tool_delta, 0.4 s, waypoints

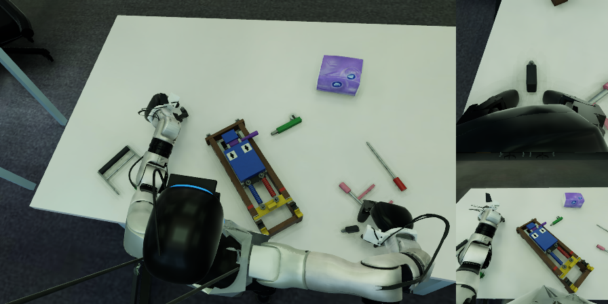R 220 878 215, -51 86 -2, -5 0 100, 28, tips -29 68 129, -29 103 123, -56 44 53. L -271 864 601, 59 71 38, -54 0 84, 40, tips 25 59 123, 30 111 125, 53 40 49. Camera 902, -12 88 45, 99 14 0

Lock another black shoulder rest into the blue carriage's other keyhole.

R516498518502500499507t500500500i500499500m500500500 L510501522500500500497t500499500i500501500
